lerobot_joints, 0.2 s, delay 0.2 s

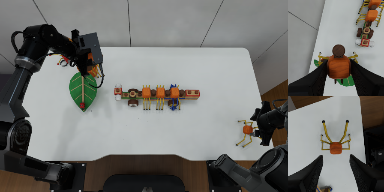R joints -46 77 -44 0 60 64, 156 -448 135, 1 1 -100, -96 28 -1, 58. L joints -9 99 -93 -14 67 71, 399 183 263, 32 -30 -90, -94 -24 -25, 43. Camera -1 -1 854, 38 -1 -93, -2 -100 1
{"right_j1.pos": -45.6, "right_j2.pos": 77.4, "right_j3.pos": -44.1, "right_j4.pos": -0.1, "right_j5.pos": 60.4, "right_j6.pos": 63.6, "right_grip.pos": 58, "left_j1.pos": -9.4, "left_j2.pos": 99.4, "left_j3.pos": -93.0, "left_j4.pos": -14.2, "left_j5.pos": 67.4, "left_j6.pos": 71.2, "left_grip.pos": 43}

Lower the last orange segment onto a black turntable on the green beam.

{"right_j1.pos": -45.6, "right_j2.pos": 77.4, "right_j3.pos": -44.1, "right_j4.pos": -0.1, "right_j5.pos": 60.4, "right_j6.pos": 63.6, "right_grip.pos": 59, "left_j1.pos": -16.7, "left_j2.pos": 102.2, "left_j3.pos": -96.1, "left_j4.pos": -13.5, "left_j5.pos": 67.0, "left_j6.pos": 67.7, "left_grip.pos": 0}
